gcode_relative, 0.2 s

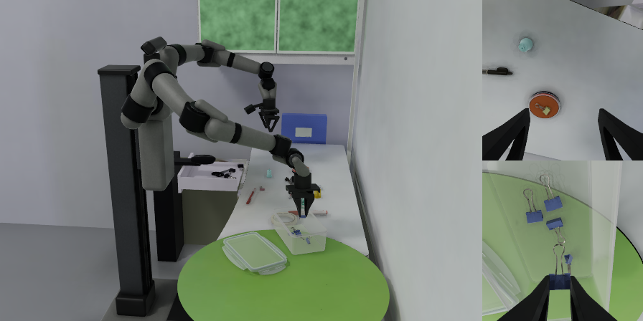R 536 -275 94, 4 -12 -99, 98 19 2, 18. L 395 370 196, 1 0 -100, -33 94 0, 60. Camera 472 -1758 815, -9 94 -34, 100 9 0

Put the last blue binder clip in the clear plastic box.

T1 G91 G1 X-3.3 Y-21.4 Z-31.4 A-2.1 B-0.2 C2.1 S0.0
T2 G91 G1 X0.0 Y0.0 Z0.0 A0.0 B0.0 C0.0 S60.3
